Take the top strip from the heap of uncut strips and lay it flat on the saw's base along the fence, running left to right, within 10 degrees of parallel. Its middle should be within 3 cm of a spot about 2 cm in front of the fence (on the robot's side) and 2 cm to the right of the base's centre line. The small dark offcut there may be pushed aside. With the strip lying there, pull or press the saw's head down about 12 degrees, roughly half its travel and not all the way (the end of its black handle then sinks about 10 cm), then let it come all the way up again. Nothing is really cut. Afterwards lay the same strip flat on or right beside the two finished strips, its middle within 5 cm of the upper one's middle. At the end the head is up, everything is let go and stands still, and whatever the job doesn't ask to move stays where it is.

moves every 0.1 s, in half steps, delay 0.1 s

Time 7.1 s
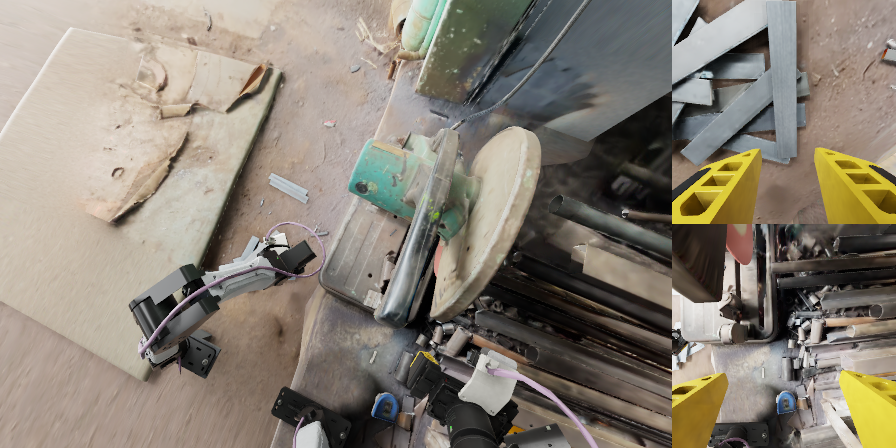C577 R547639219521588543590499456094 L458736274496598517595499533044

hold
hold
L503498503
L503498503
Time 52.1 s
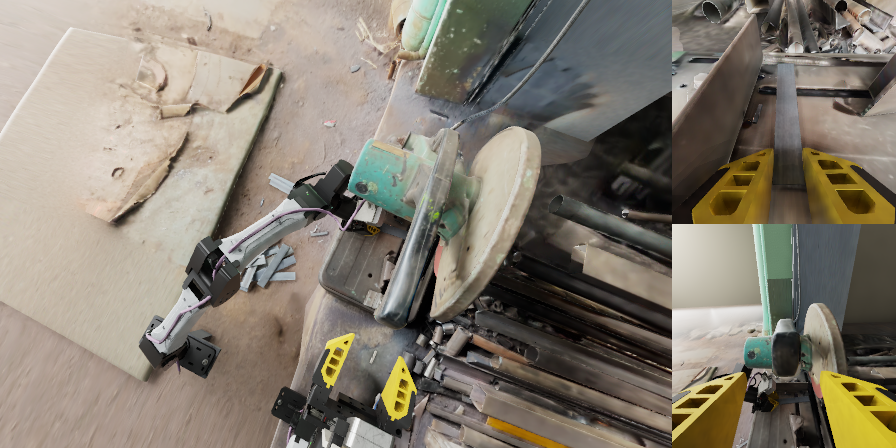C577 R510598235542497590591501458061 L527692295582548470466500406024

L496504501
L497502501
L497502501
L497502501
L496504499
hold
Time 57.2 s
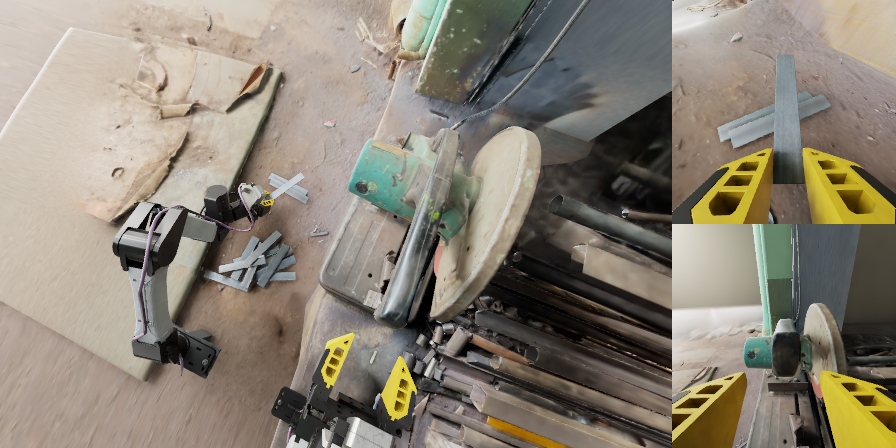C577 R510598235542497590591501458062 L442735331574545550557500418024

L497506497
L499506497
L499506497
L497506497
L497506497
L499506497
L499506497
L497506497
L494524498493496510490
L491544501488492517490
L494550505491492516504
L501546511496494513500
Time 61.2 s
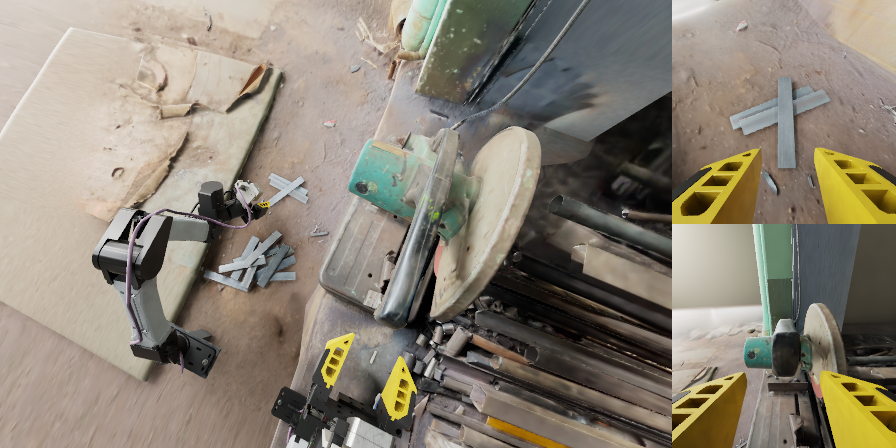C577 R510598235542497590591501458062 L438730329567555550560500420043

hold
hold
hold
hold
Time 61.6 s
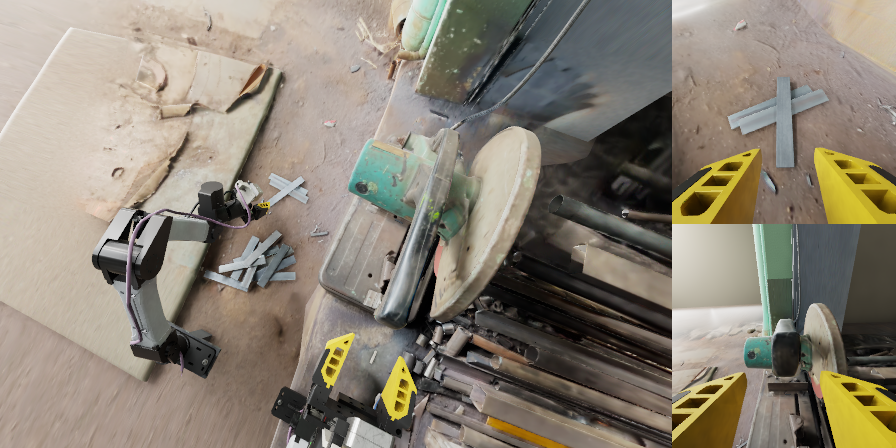C577 R510598235542497590591501458062 L438730329567555549559499420043

hold
hold
hold
hold
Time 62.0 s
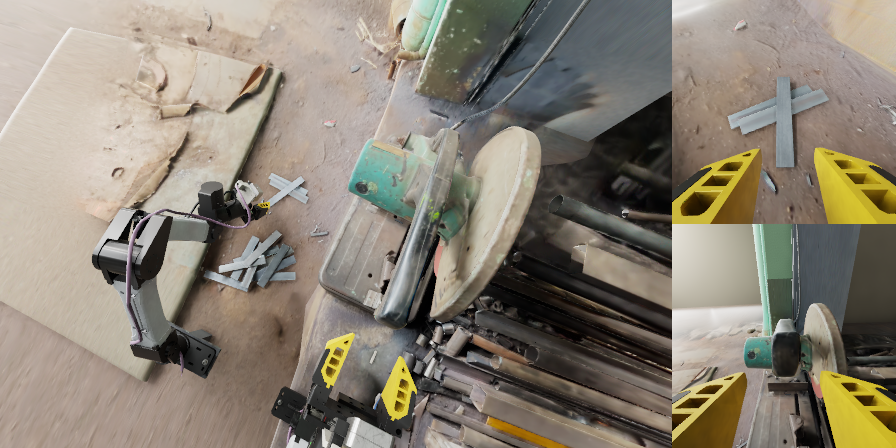C577 R510598235542497590591501458062 L438730329567555549559499420043

hold
hold
hold
hold
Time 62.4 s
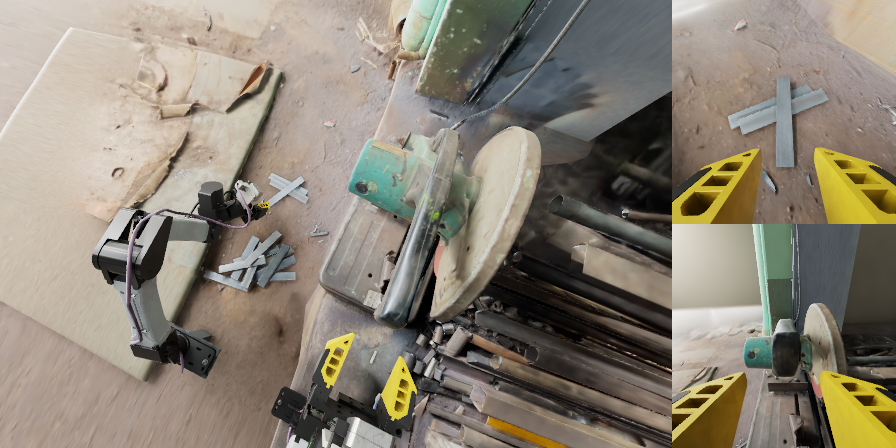C577 R510598235542497590591501458062 L438730329567555549559499420043

hold
hold
hold
hold
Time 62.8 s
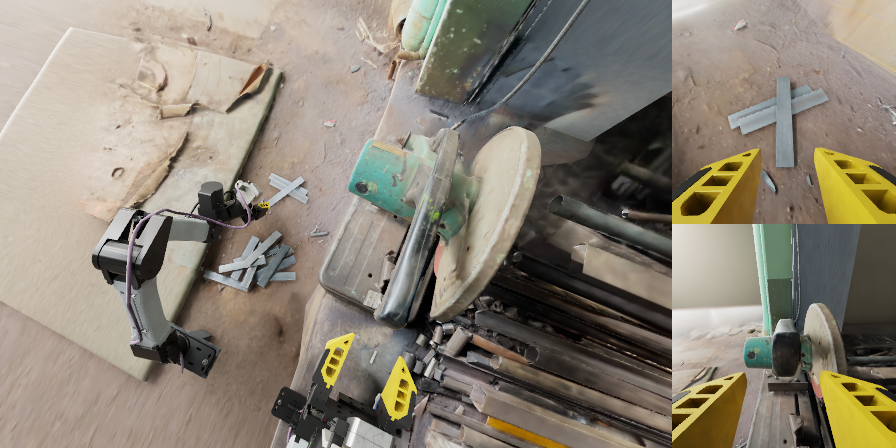C577 R510598235542497590591501458062 L438730329567555549559499420043

done
